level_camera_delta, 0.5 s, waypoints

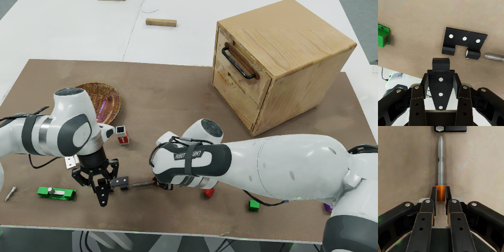R -115 844 353, -52 85 -8, -15 0 99, 14. L -283 785 308, 4 93 -37, 95 8 31, 43. Camera 862, 0 82 57, 100 0 0

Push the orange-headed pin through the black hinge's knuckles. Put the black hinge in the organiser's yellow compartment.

R501499499499500500489 L529521498497512490490
